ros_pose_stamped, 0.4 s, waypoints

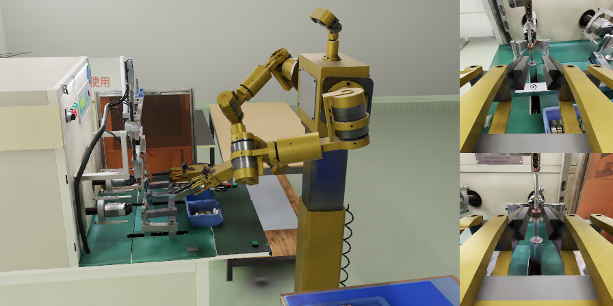R 625 -137 119, 100 2 -6, 2 -100 1, 22. L 528 122 156, 89 -3 -45, -4 -100 -2, 22. Camera 513 1776 917, -10 -93 -34, -99 10 0
right_pose: {position: {x: 0.6253, y: -0.1370, z: 0.1193}, orientation: {x: -0.726, y: -0.011, z: -0.687, w: 0.005}}
right_gripper: {position: 0.0224}
left_pose: {position: {x: 0.5280, y: 0.1218, z: 0.1557}, orientation: {x: 0.850, y: -0.024, z: 0.526, w: 0.000}}
left_gripper: {position: 0.0218}

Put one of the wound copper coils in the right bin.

right_pose: {position: {x: 0.6255, y: -0.1371, z: 0.1194}, orientation: {x: -0.727, y: -0.010, z: -0.686, w: 0.005}}
right_gripper: {position: 0.0230}
left_pose: {position: {x: 0.6043, y: 0.1379, z: 0.1137}, orientation: {x: 0.763, y: 0.015, z: 0.645, w: -0.022}}
left_gripper: {position: 0.0229}
